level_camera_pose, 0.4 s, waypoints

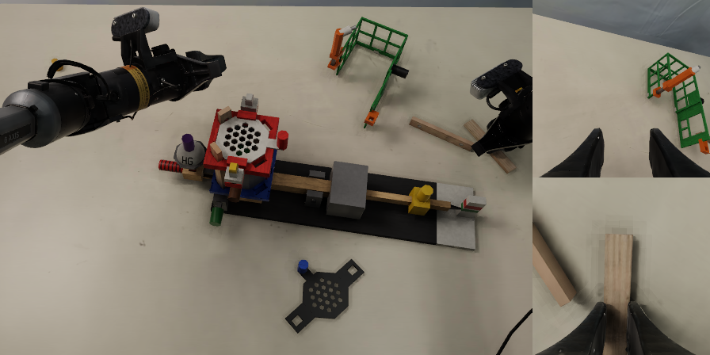R 385 688 409, -9 99 14, 86 0 51, 16. L -78 561 462, 62 46 64, 75 -57 -32, 32. Camera 705, 1 90 44, 100 -1 0
R596672352491599514586500551016 L481640366562546564575443468032

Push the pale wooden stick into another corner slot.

R596672352492599514586500551025
